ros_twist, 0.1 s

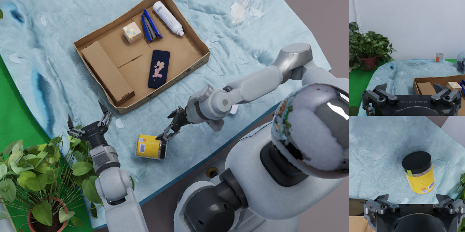R 317 153 128, 27 52 -81, -48 80 35, 102. L 485 341 276, 96 -14 -25, -14 -99 1, 102. Camera 7 307 1443, 24 -16 -96, -56 -83 0

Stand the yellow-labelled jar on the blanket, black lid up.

right_twist: {linear: {x: -0.013, y: 0.026, z: 0.004}, angular: {x: -0.06, y: 0.00, z: 0.14}}
right_gripper: {position: 0.102}
left_twist: {linear: {x: 0.000, y: 0.000, z: 0.000}, angular: {x: 0.00, y: 0.00, z: 0.00}}
left_gripper: {position: 0.102}
